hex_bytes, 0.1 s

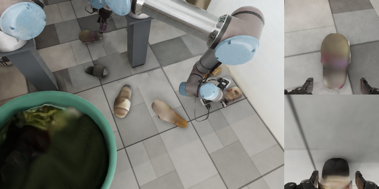R 555 972 475, 64 72 26, -36 -1 93, 71. L -214 901 914, -37 93 -5, -18 -2 98, 87. Camera 1003, 6 90 44, 100 -7 0

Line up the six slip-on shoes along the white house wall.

8438A07497358F87882F18027FA89C7FA7F8805013
